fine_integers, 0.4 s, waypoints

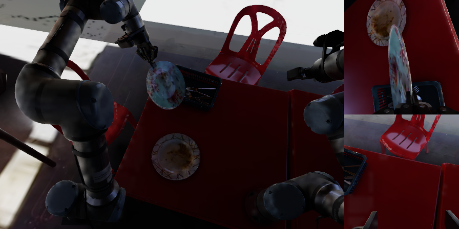R 378 -447 412, 46 -2 -89, -2 -100 1, 87. L 556 94 280, -38 -38 -84, 46 72 -53, 3. Camera -103 -2 997, 49 1 -87, 1 -100 0
37796,-44723,41197,30386,-287,7474,8736,55614,9398,28020,-8221,-26643,7138,320

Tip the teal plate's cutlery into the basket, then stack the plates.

37797,-44723,41197,30386,-288,7474,8740,43853,5409,13817,-10913,-22062,9948,12
